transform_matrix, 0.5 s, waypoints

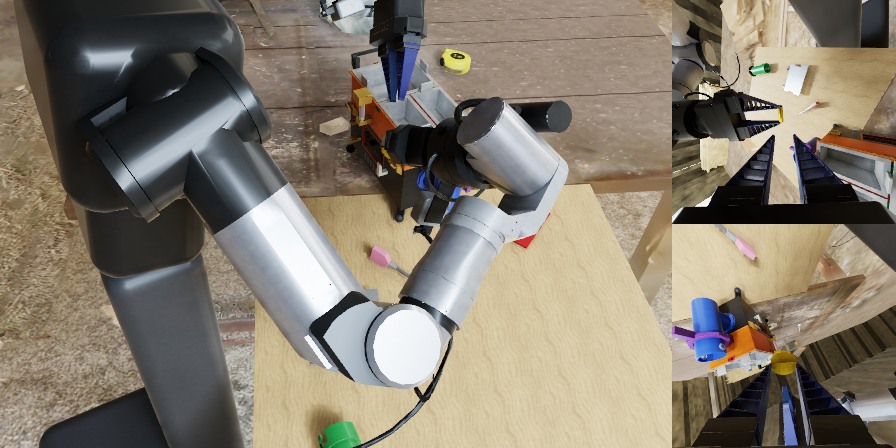R 327 -78 258, -2 79 -62, -90 25 35, 35. L 357 -22 304, -37 -56 -74, 3 79 -62, 29. Camera -108 -718 895, 32 61 -73, 89 -46 0
right matrix: -0.426 -0.905 -0.022 0.327 -0.564 0.247 0.788 -0.078 -0.707 0.348 -0.616 0.258; gripper: 0.035
left matrix: -0.927 0.029 -0.374 0.357 0.252 0.787 -0.564 -0.022 0.278 -0.617 -0.736 0.304; gripper: 0.029

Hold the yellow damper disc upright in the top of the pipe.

right matrix: -0.426 -0.905 -0.022 0.327 -0.565 0.247 0.788 -0.078 -0.707 0.347 -0.616 0.258; gripper: 0.000
left matrix: -0.929 -0.026 -0.369 0.355 0.212 0.781 -0.587 -0.028 0.303 -0.624 -0.720 0.306
